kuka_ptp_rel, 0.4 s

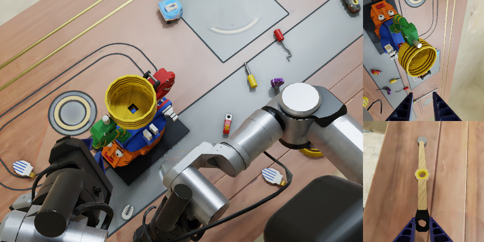R joints -83 -22 65 -101 -80 60 -95, 243 207 60, -14 63 -76, 99 16 -5, 17. L joints -112 87 -56 -101 113 78 -42, 426 145 386, 52 -38 -77, 82 -5 57, 25. Camera 142 183 1201, 26 -21 -94, -63 -78 0

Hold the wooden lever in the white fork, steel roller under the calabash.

R: PTP_REL {A1 -2.15, A2 -4.26, A3 0.41, A4 -13.58, A5 7.61, A6 6.08, A7 24.54}
R: GRIP(0.0)
L: PTP_REL {A1 8.86, A2 0.83, A3 3.48, A4 -10.47, A5 -7.21, A6 -17.17, A7 -2.40}
L: GRIP(25.1)
